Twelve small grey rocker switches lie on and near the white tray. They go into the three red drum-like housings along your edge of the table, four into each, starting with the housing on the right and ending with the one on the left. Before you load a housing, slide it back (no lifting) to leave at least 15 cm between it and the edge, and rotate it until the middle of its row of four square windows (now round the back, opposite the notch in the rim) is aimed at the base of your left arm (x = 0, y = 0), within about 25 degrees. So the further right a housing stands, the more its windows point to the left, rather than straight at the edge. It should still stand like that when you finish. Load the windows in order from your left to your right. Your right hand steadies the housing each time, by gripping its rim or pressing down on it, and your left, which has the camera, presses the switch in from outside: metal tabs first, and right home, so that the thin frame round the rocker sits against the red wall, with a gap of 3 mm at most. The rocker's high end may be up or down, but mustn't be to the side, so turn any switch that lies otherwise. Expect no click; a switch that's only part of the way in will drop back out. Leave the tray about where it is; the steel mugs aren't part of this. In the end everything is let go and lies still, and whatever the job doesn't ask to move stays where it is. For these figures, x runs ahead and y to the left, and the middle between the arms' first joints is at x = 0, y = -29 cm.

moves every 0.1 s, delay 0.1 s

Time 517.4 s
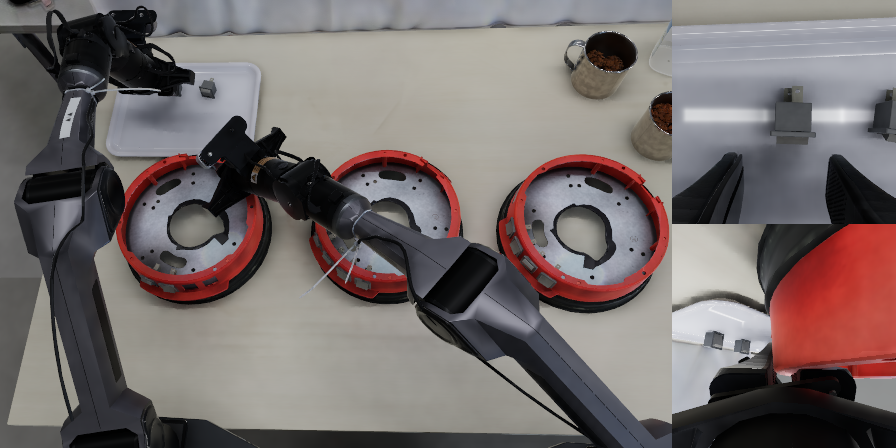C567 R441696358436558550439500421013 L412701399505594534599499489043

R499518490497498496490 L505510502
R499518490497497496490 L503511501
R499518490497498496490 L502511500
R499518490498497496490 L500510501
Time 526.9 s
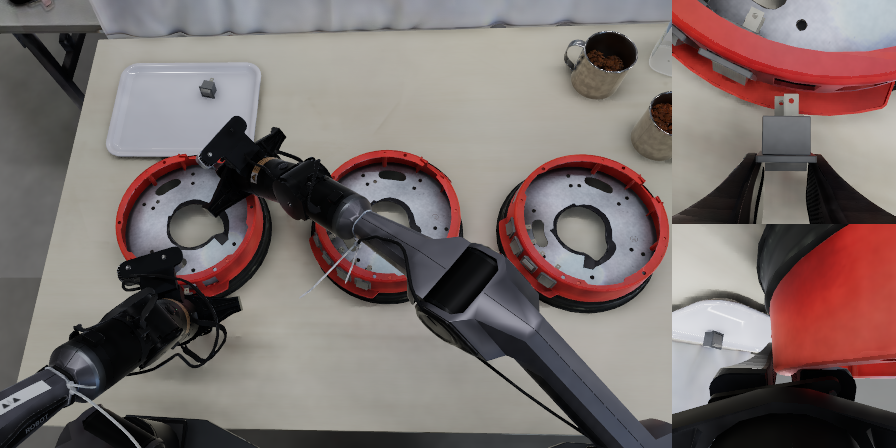C567 R441696358436558550439500421013 L435699299490595529597502525024

R500518490497498496490 L500501501
R500518490497498496490
R500518490497498496490
R500518490497498496490
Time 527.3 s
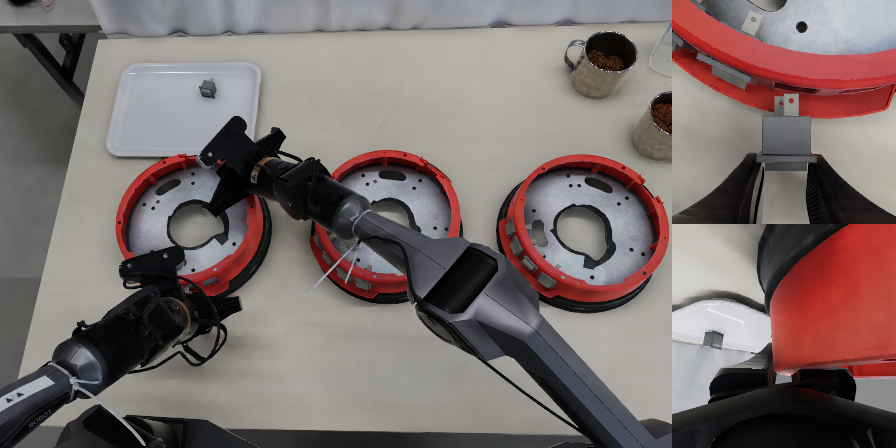C567 R441696358436558550439500421013 L434699299489595529597504524024

R500518490497498496490
R500518490497498496490
R500518490497498496490
R500518490497498496490 L501500501499501499500
R500518490497498496490 L503500502498501499500
R500518490497498496490 L503500503
R500518490497498496490 L502500503
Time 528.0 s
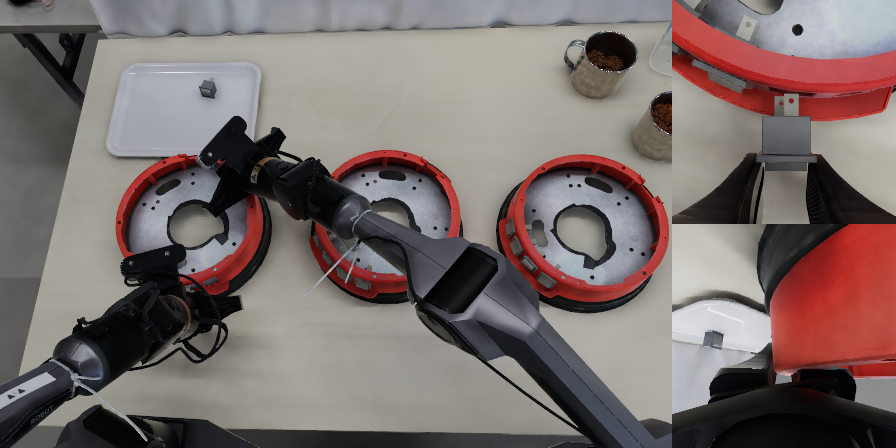C567 R441696358436558550439500421013 L435699300490595528597504522024

R500518490497498496490 L501500503
R500518490497498496490 L501500503
R500518490497498496490 L500502503
R500518490497498496490 L499503503
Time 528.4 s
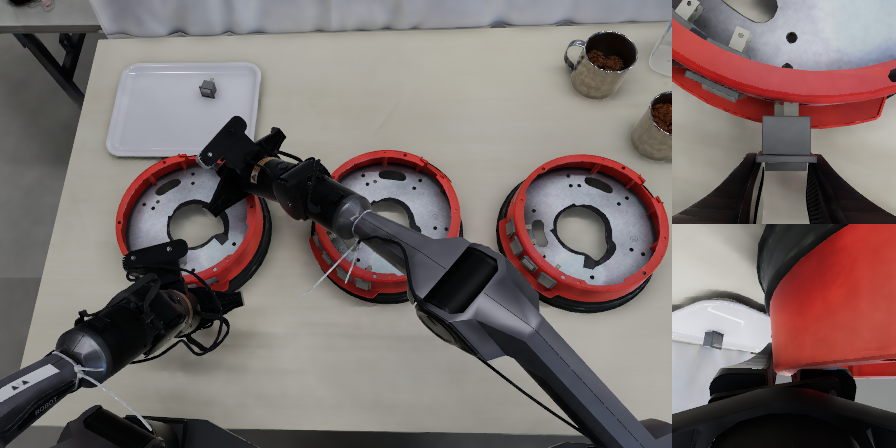C567 R441696358436558550439500421013 L435699301490595528597504522024

R500518490497498496490 L499502502
R500519490497498496490
R500518490497498496490
R500518490497498496490
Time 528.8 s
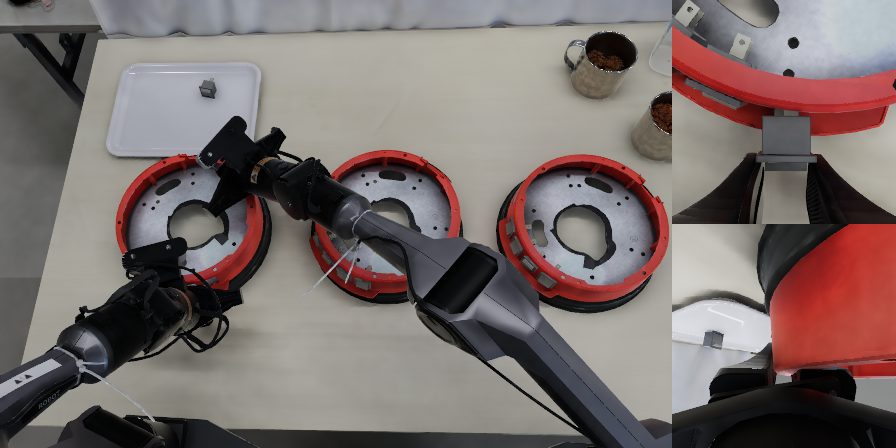C567 R441696358436558550439500421013 L435700301490596528597504522024

R500519490497498496490
R500518490497498496490
R500518490497498496490
R500519490497498496490
R500518490497498496490
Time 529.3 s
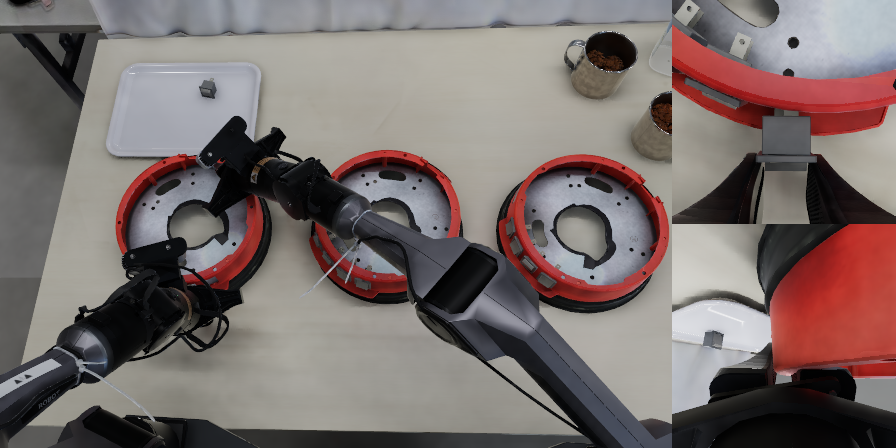C567 R441696358436558550439500421013 L435700301490596528597503523024

R500518491497498496490
R500518490497498496490
R500518490497498496490
R500518490497498496490
R500518490497498496490 L500500501500500499500
R500518490497498496490 L500500502501499498500
R500518490497498496490 L500500502
R500518490497498496490 L501500502
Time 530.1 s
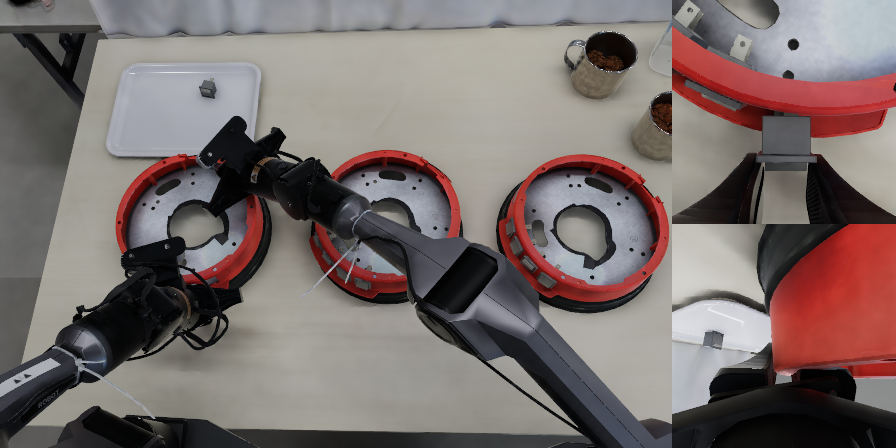C567 R441696358436558550439500421013 L435700302492596528597502524024

R500519490497498496490 L501499501
R500518490497498496490 L502498501
R500518490497498496490 L503497501
R500518490497498496490 L503496501
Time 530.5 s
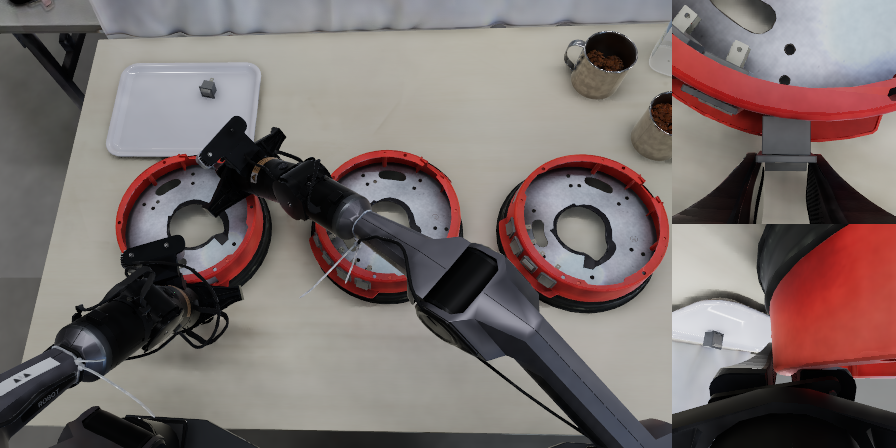C567 R441696358436558550439500421013 L435700302492596528597501524024

R500518490497498496490 L503496501
R500518490497498496490 L503495502
R500518490497498496490 L502496504
R500519490497498496490 L502497505
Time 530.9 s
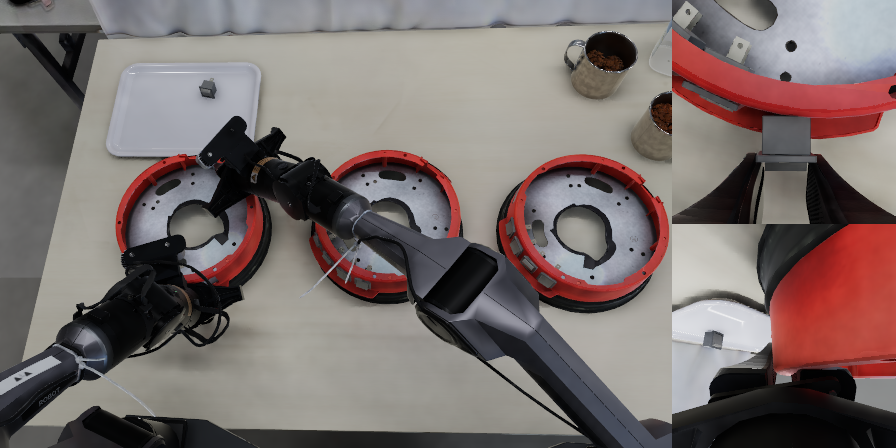C567 R441696358436558550439500421013 L435700302491596527597502525024

R500518490497498496490 L501498506
R500518490497498496490 L499499506
R500519490497498496490 L499500506
R500519490497498496490 L499500506
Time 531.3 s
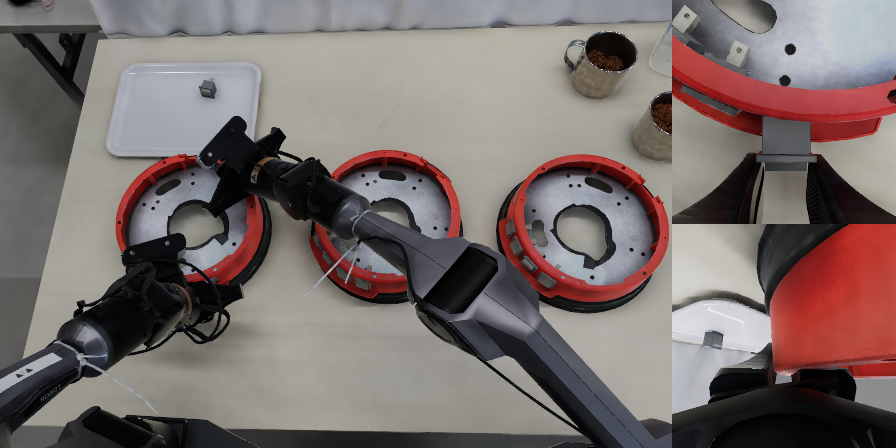C567 R441696358435558550439500421013 L435700303491596527597502524024

R500519490497498496490 L499500505503502500500
R500518490497498496490 L499501504505504501500
R500518490497498496490 L499501504506506501500
R500518490497498496490 L498502503507506501500
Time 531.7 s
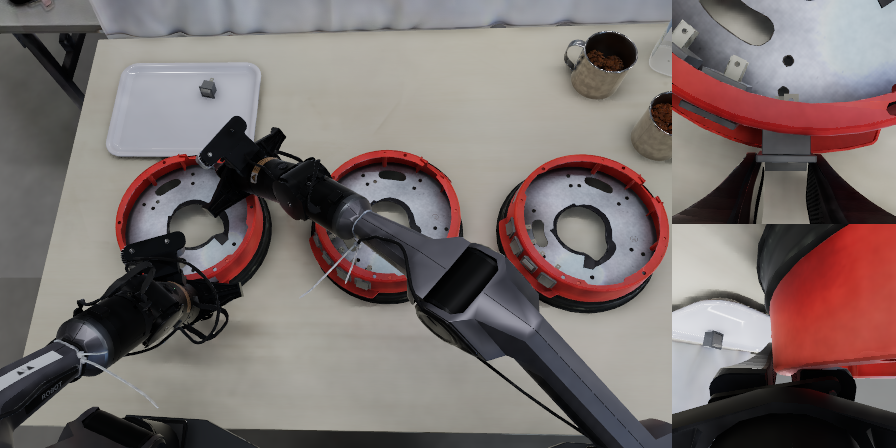C567 R441696358435558550439500421013 L435700304492595531598501521024

R500518490497498496490 L498501502507505501500
R500518490497498496490 L499500502507503501500
R500518490497498496490 L499500501506502501500
R500518490497498496490 L499500501505503501500
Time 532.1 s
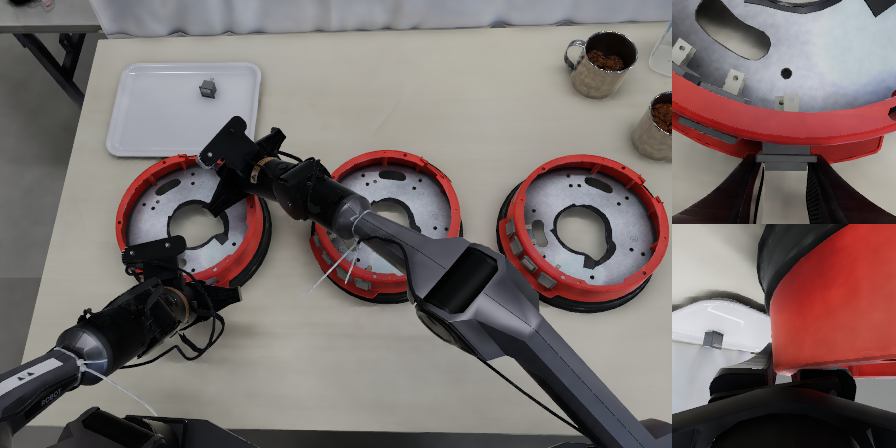C567 R441696358435558550439500421013 L434701305492593537598502518024

R500519490497498496490 L500500501504502500500
R500518490497498496490 L500499501504502500500
R500519490497498496490
R500518490497498496490
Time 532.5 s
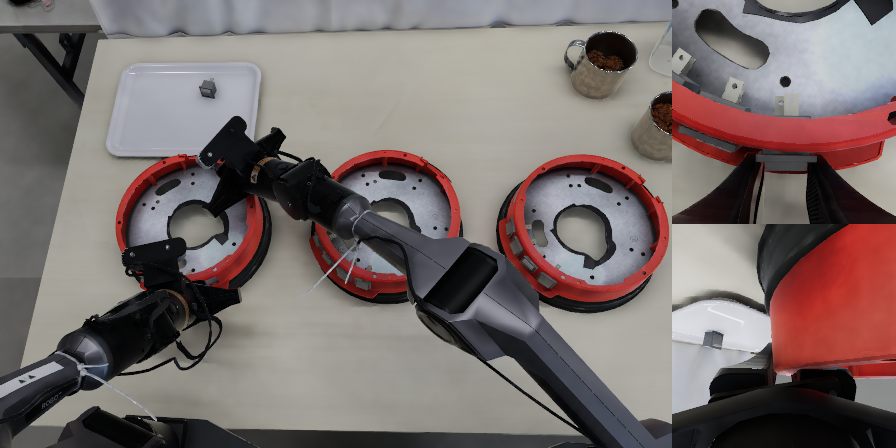C567 R441696358435558550439500421013 L434701306492591540599502516024

R500518490497498496490
R500519490497498496490
R500518490497498496490
R500519490497498496490
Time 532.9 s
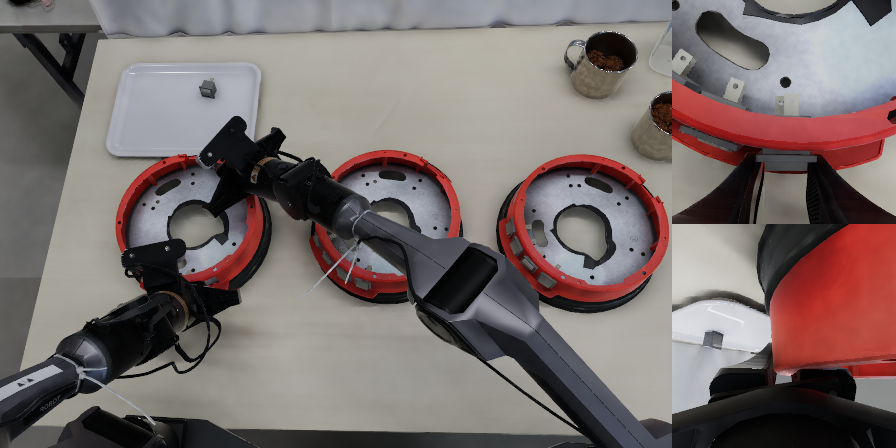C567 R441696358435558550439500421013 L434701306492591541599501516024

R500519490497498496490
R500518491497498496490
R500518491497498496490
R500518490497498496490
R500518490497498496490
R500518490497498496490
R500519490497498496490
R500519490497498496490 L500500500500500500514
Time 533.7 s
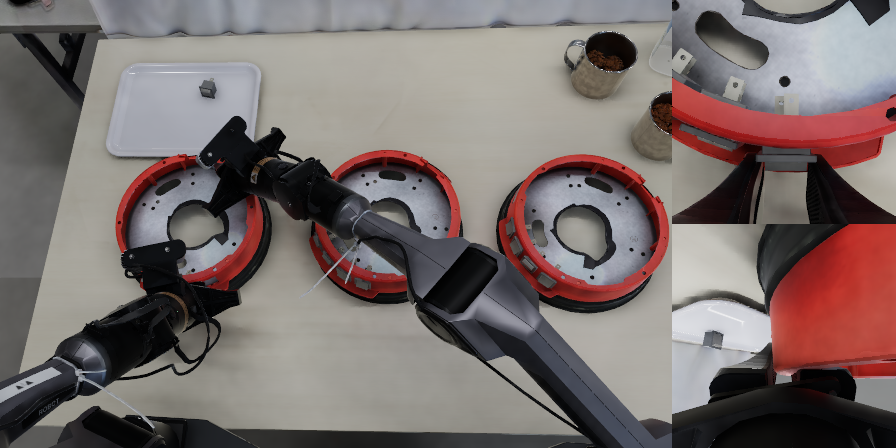C567 R441696358435558550439500421013 L434701306492591541599501515024

R500518491497498496490 L500500500500500500506
R500518491497498496490
R500518490497498496490
R500518490497498496490
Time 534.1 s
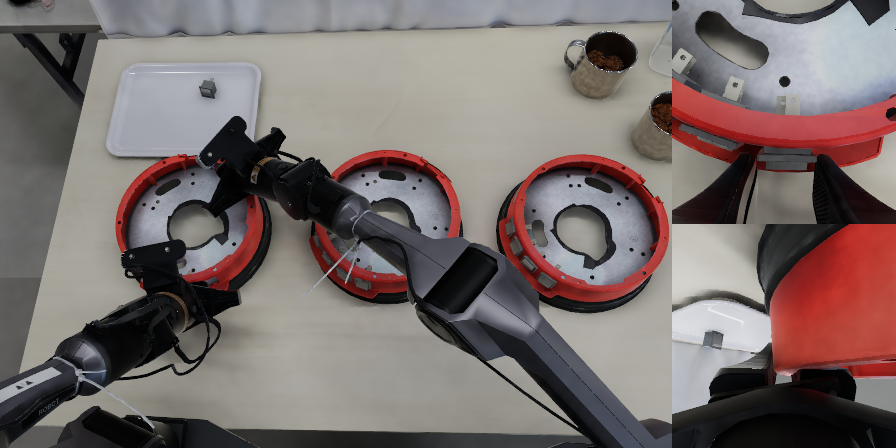C567 R441696358435558550439500421013 L434701306492591541599501515030

R500518490497498496490
R500518490497498496490
R500518490497498496490 L500500497
R500518490497498496490 L500500494
R500519491497498496490 L499500493499501500500
R500518491497498496490 L498499494
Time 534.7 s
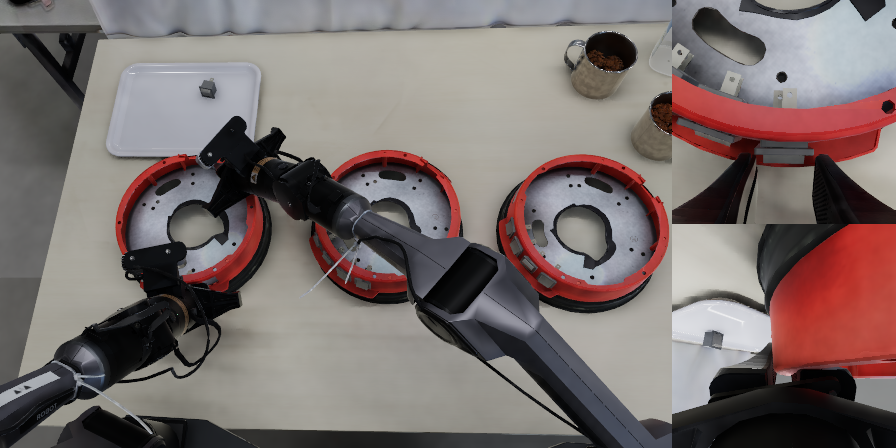C567 R441696358435558550439500421013 L434701305493590542599501514030

R500518490497498496490 L498499494497502500500
R500518490497498496490 L497499493497502500500
R500519490497498496490 L497500493497502500500
R500519490497498496490 L497501494
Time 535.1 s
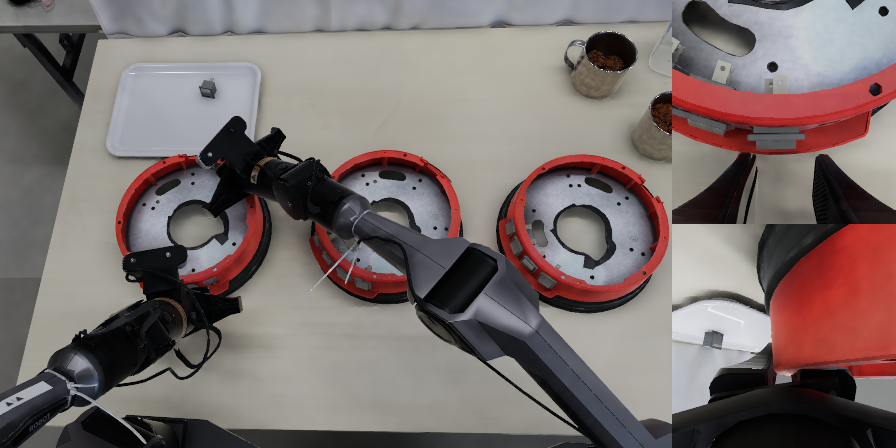C567 R441696358435558550439500421013 L435700303496591541599499510030

R500518490497498496490 L496501496498499501494
R500518490497498496490 L496501497499499501494
R500518490497498496490 L496501501499499501488
R500518490497498496490 L496501505499498501488
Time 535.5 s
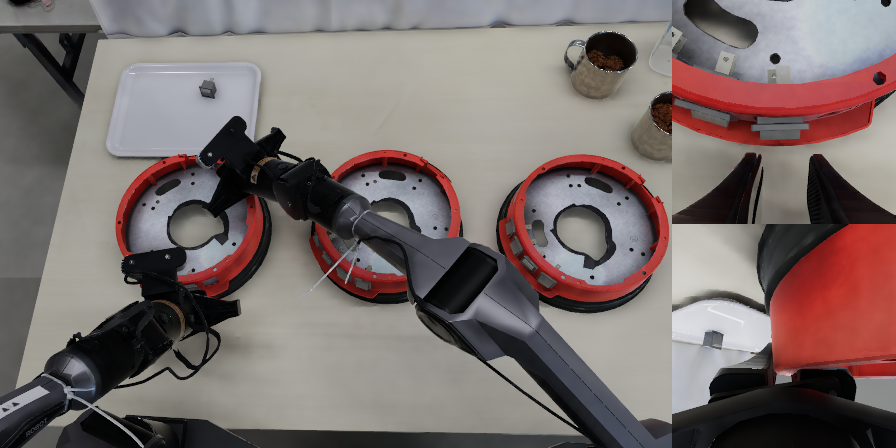C567 R441696358435558550439500421013 L435700303496591540599500510020

R500518490497498496490 L496500507499498500489
R500518490497498496490 L498500508499499500492
R500518490497498496490 L499500509499500500495
R500518490497498496490 L500501508
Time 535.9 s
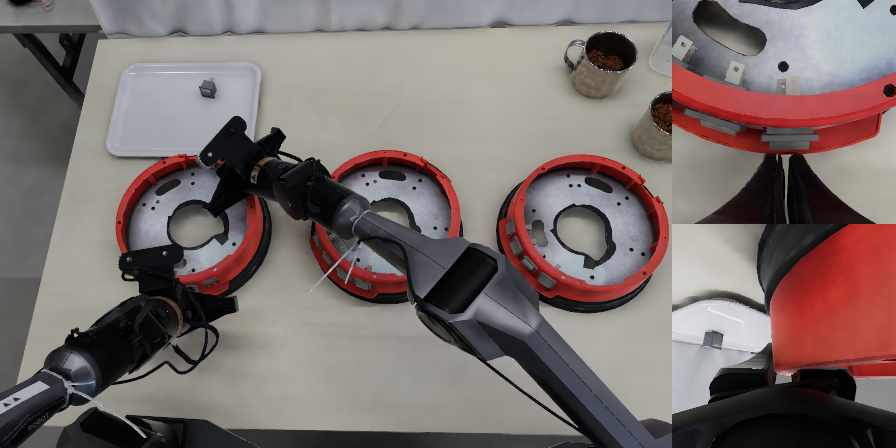C567 R441696358435558550439500421013 L434700304495592540599500511002

R500518491497498496490 L500501506
R500519490497498496490 L500501505500499500505
R500518490497498496490 L500501501500499500505
R500518491497498496490 L500501497
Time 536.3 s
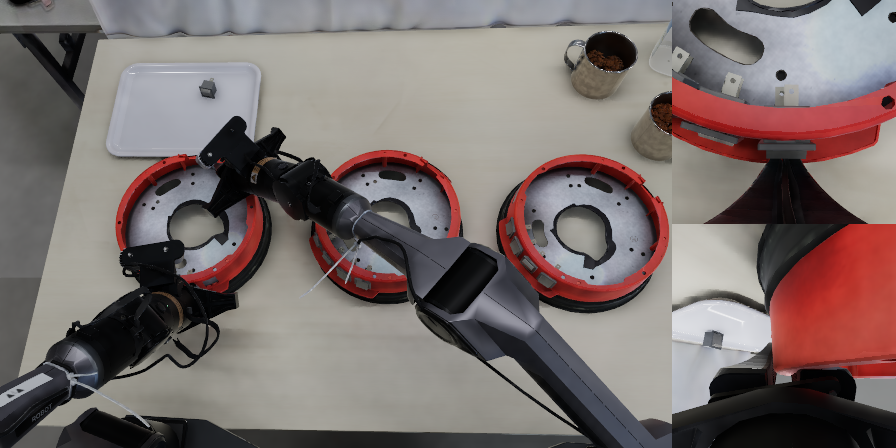C567 R441696358435558550439500421013 L434700305495592540599500511001

R500519490497498496490 L500501494
R500519490497498496490 L500501495
R500518490497498496490 L499500497
R500518490497498496490 L498500498
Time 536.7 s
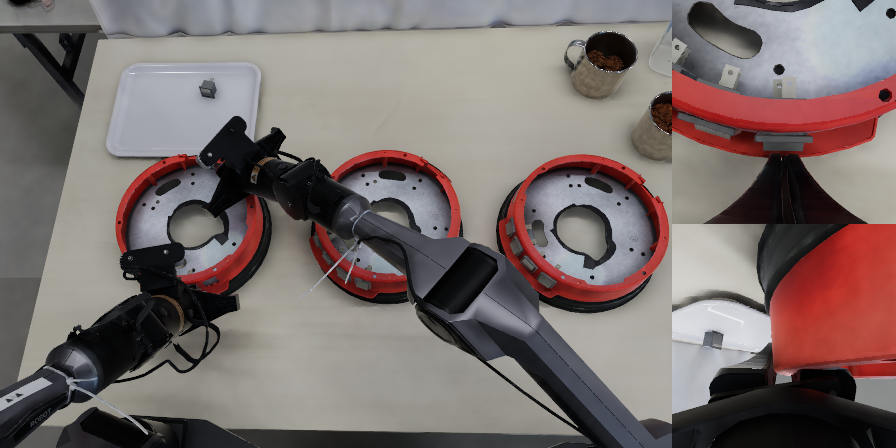C567 R441696358435558550439500421013 L434700304496591540599499512001

R500518490497498496490 L498501498
R500518490497498496490 L497501498
R500519490497498496490 L497501498
R500518490497498496490 L498501499
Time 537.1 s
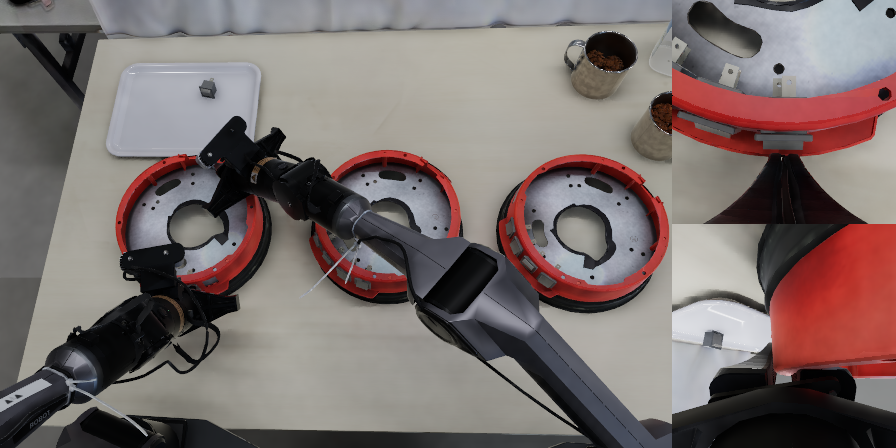C567 R441696358435558550439500421013 L434700304496592540599500512001

R500518490497498496490
R500519491497498496490
R500518491497498496490
R500518490497498496490
R500518490497498496490
R500518490497498496490
R500518490497498496490 L500490499
R500518490497498496490 L501480498502500500500
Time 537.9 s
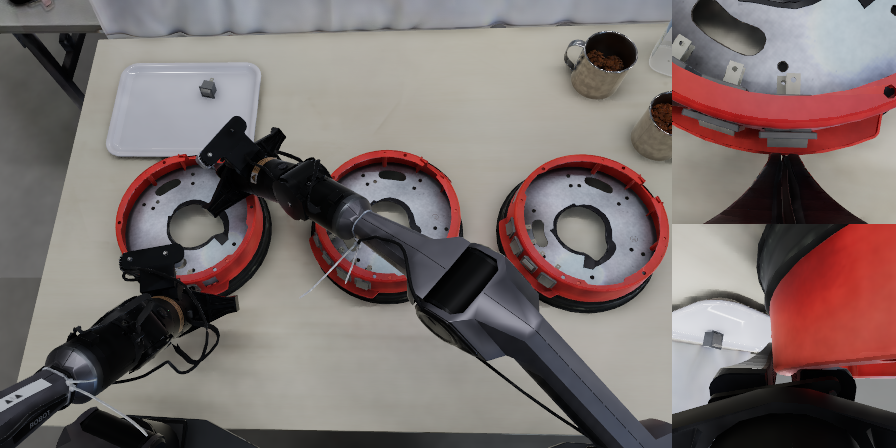C567 R441696358435558550439500421013 L434700304495591540599500512001

R500518491497498496490 L508463507507500497521
R500519490497498496490 L515450517512501494521
R500519490497498496490 L520442527516501491531
R500518490497498496490 L521439532518502490522
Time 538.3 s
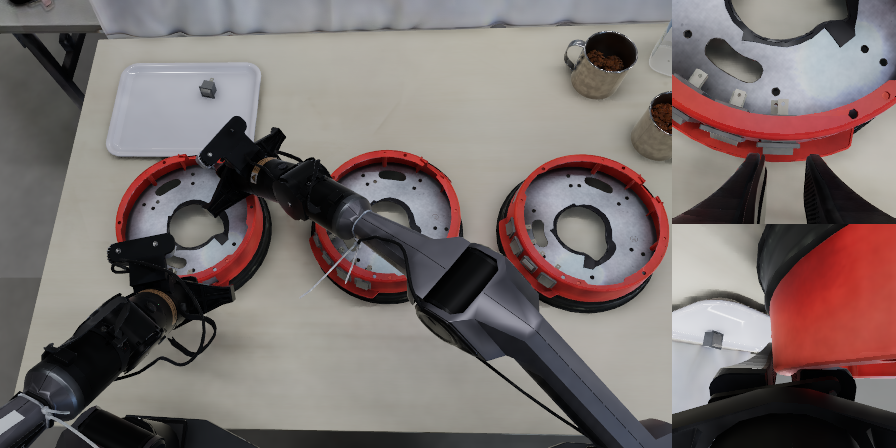C567 R441696358435558550439500421013 L436686308498587549599495513033

R500518491497498496490 L519441536516502492511
R500518491497498496490 L517442539514502494500
R500518490497498496490 L514445544510502498500
R500518490497498496490 L512449548507501500500
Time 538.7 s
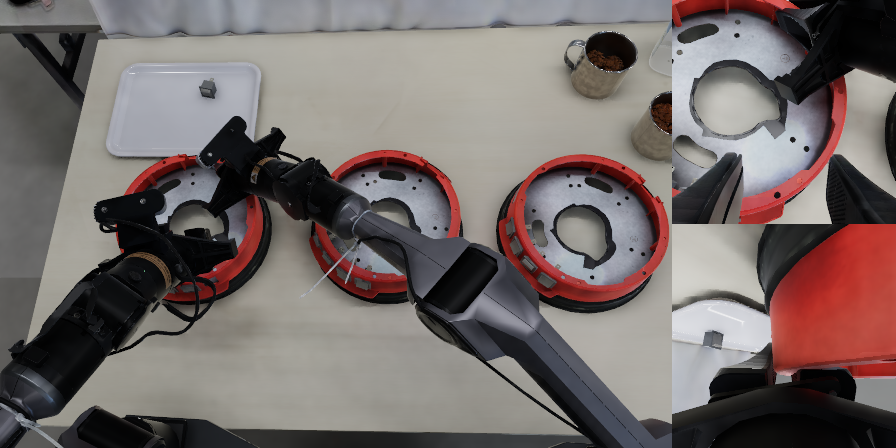C567 R441696358435558550439500421013 L442666321505576564599486509043

R500518490497498496490 L510457552504502502500
R500518490497498496490 L509465554502502504500
R500518490497498496490 L506473551501503504500
R500518490497498496490 L505481547499503504500
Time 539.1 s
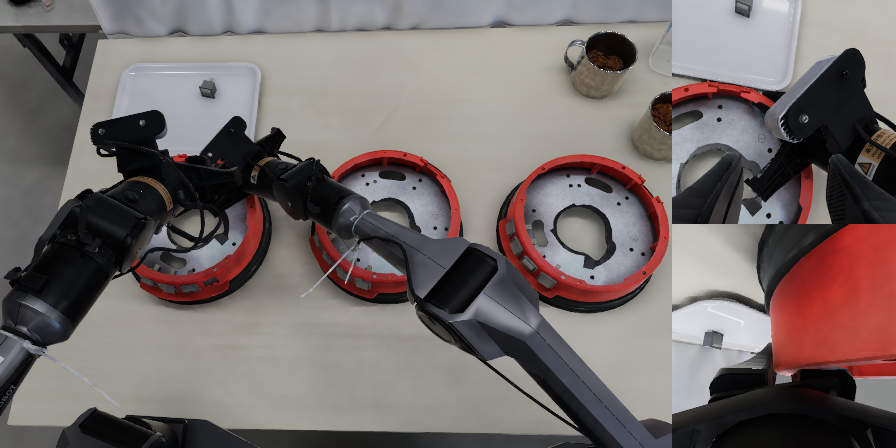C567 R441696358435558550439500421013 L444654339503575566599490507043

R500518490497498496490 L503486544499503504500
R500518490497498496490 L503491529499502502500
R500519490497498496490 L501493530499502502500
R500518491497498496490 L501494535499503503500
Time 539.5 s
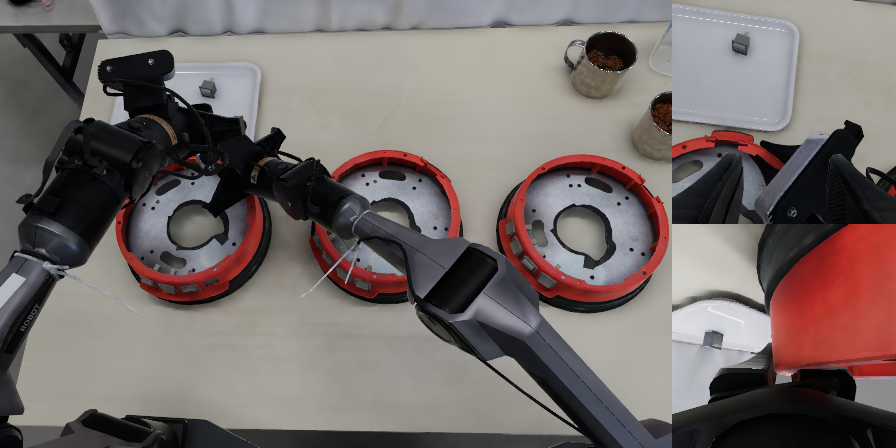C567 R441696358435558550439500421013 L445651351501576565600494505043

R500518490497498496490 L500493543499504504500
R500518490497498496490 L501495532499503502500
R500519490497498496490 L499497532499503502500
R500518490497498496490 L498499536499503502500
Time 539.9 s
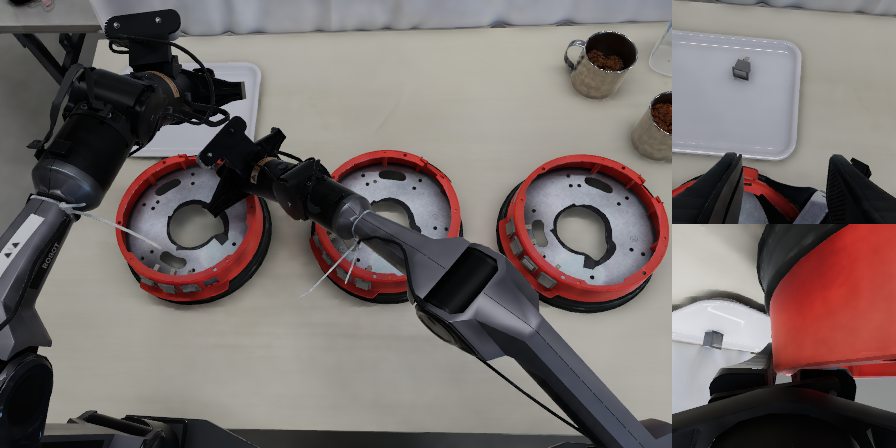C567 R441696358435558550439500421013 L444650362501577563600498502043

R500518490497498496490 L497499543499504503500
R500518490497498496490 L498500532500503502500
R500519490497498496490 L497502531500504502500
R500518491497498496490 L496504535500504502500
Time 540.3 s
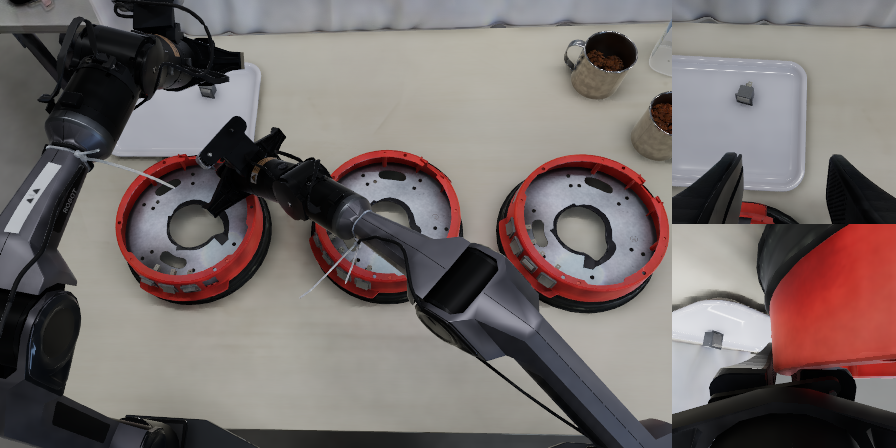C567 R441696358435558550439500421013 L443651373500578562600501499043

R500518490497498496490 L494505542499505502500
R500518490497498496490 L495504531499504502500
R500518490497498496490 L494507530499505502500
R500518490497498496490 L492509533500505502500
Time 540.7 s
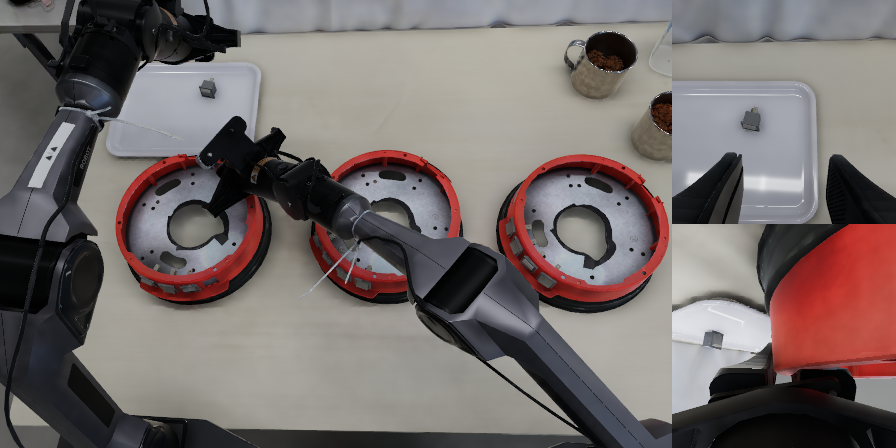C567 R441696358435558550439500421013 L440654385500580560600504494043

R500518490497498496490 L491511539500506502500
R500518491497498496490 L492509529500504501500
R500518491497498496490 L491513526500505501500
R500518490497498496490 L489516528500506502500
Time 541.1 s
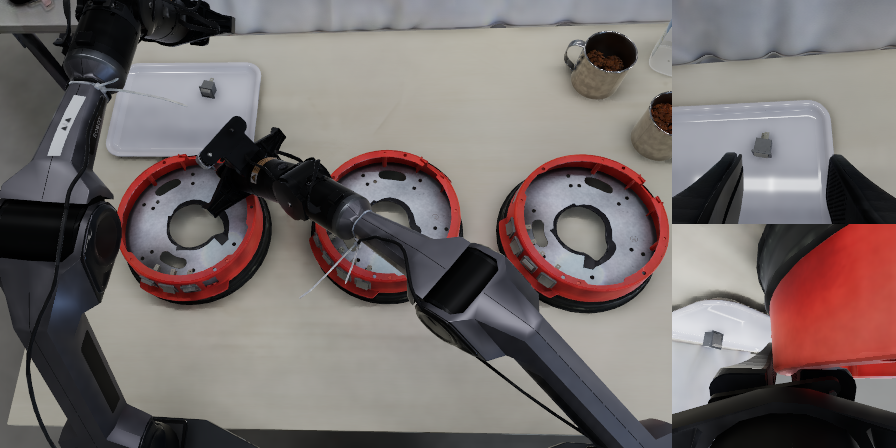C567 R441696358435558550439500421013 L437659395501581559599506490043

R500518490497498496490 L488520533500507502500
R500519490497498496490 L490515523499505502500
R500518490497498496490 L490521517498505501500
R500518490497498496490 L490525515497505501500
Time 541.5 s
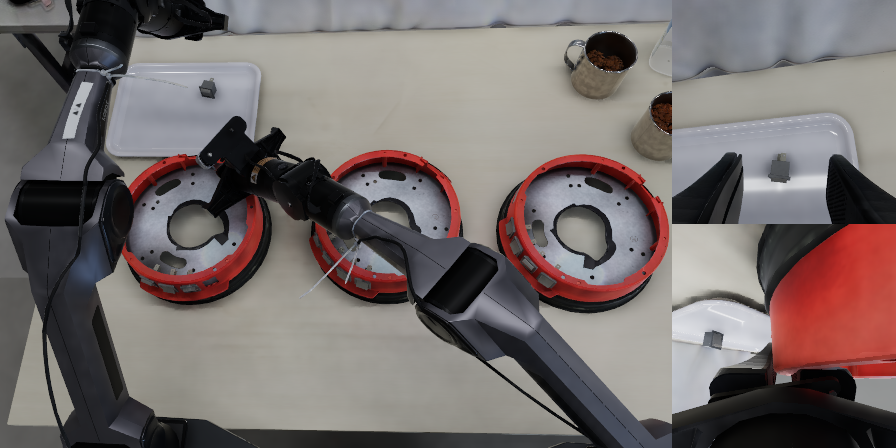C567 R441696358435558550439500421013 L432666403502582557598508484043

R500518491497498496490 L488531517497506501500
R500518490497498496490 L492523512498504501500
R500518490497498496490 L493526503495503500500
R500519490497498496490 L496529497494502500500
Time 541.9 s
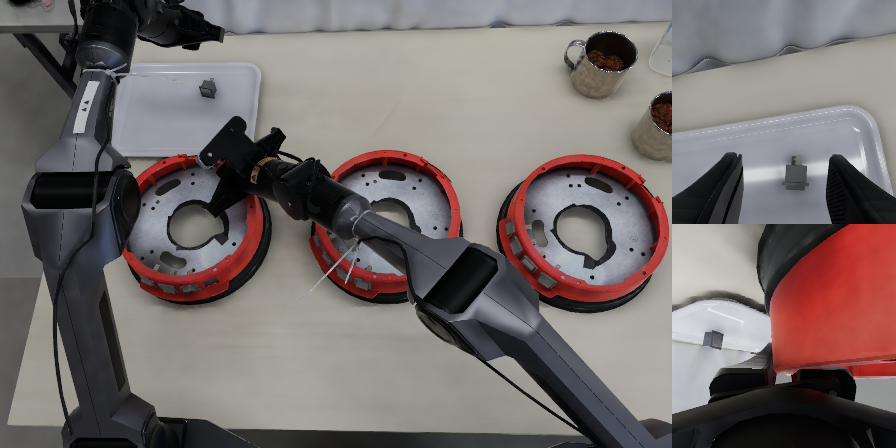C567 R441696358435558550439500421013 L429677405503585552597509479043

R500518490497498496490 L497534494492503499500
R500518490497498496490 L498526495494502499500
R500519490497498496490 L500528492493502499500
R500518490497498496490 L499528489493501499500
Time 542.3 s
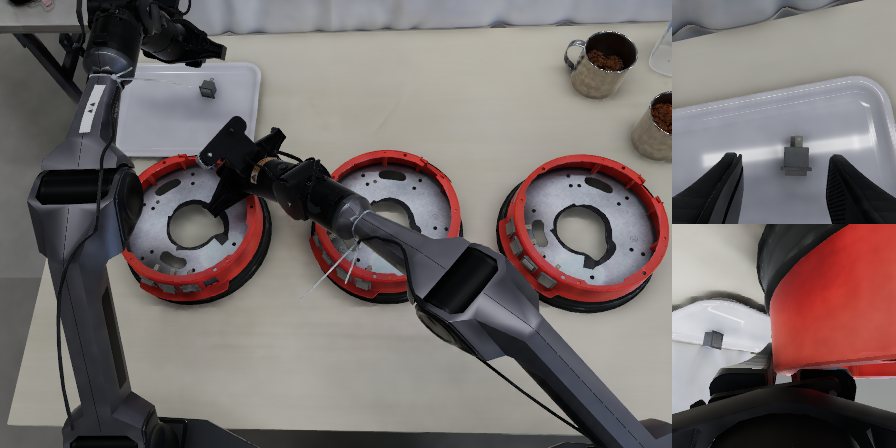C567 R441696358435558550439500421013 L428686403504589545597507476043

R500518490497498496490 L500527488493500499500
R500518491497498496490 L500525490494500499500
R500518490497498496490 L500520493496500499500
R500518490497498496490 L500516497
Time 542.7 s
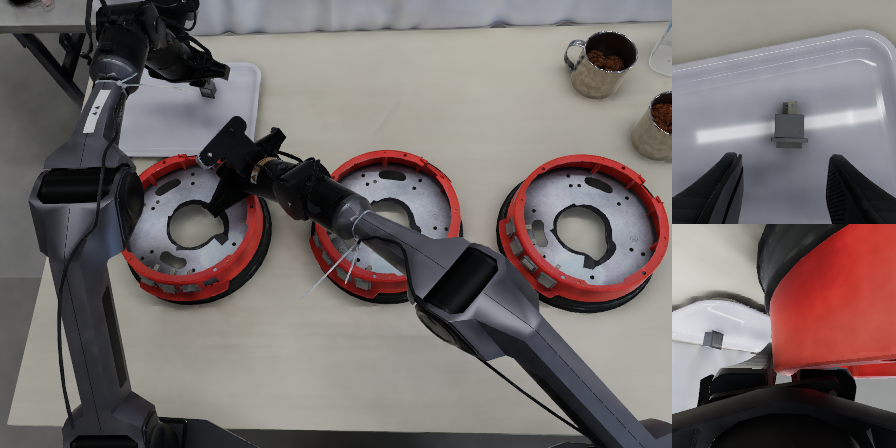C567 R441696358435558550439500421013 L428695398504593536597505475043

R500519490497498496490 L500513500
R500518491497498496490 L501510502
R500518490497498496490 L501509502
R500518490497498496490 L501508503501500499500
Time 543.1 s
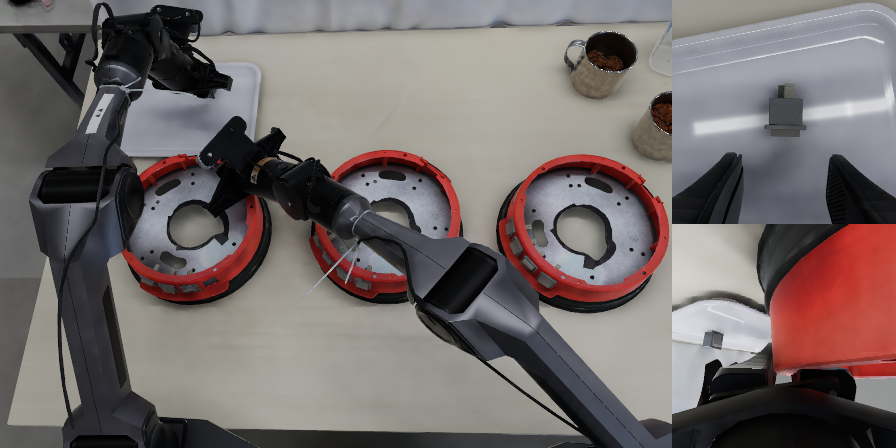C567 R441696358435558550439500421013 L428699396504594535597505476043

R500518490497498496490 L501507503
R500518490497498496490 L501506503
R500518490497498496490 L501503503
R500518490497498496490 L501502503
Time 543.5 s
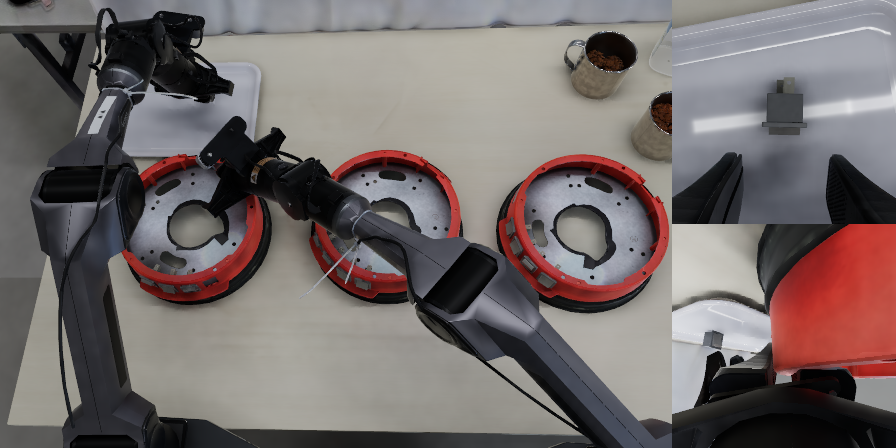C567 R441696358435558550439500421013 L428701396504594534597504476043

R500519491497498496490 L501500503
R500518491497498496490 L501499504
R500518490497498496490 L501499504
R500518490497498496490 L501498504
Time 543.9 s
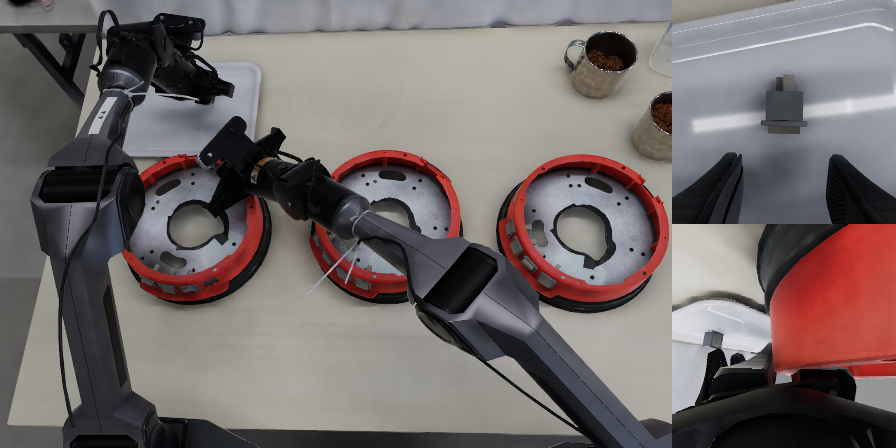C567 R441696358435558550439500421013 L428702396504594534597504476043

R500518490497498496490 L501498504
R500518491497498496490 L500499502
R500518490497498496490
R500518490497498496490
